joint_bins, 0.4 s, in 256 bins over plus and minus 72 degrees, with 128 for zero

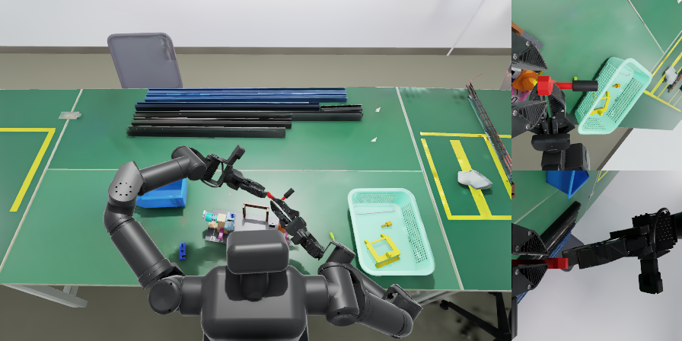R joints 14 -52 27 -123 -1 -14 -13, 408 -77 266, 76 64 10, 52 -70 49, 12. L joints 67 140 60 -98 110 31 -34, 430 -27 301, -12 -83 -54, -81 -23 54, 39. Camera -161 -12 1384, 54 1 -84, 1 -100 -1

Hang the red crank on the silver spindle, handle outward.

128 128 128 128 128 128 128 0 130 131 128 128 129 126 131 93
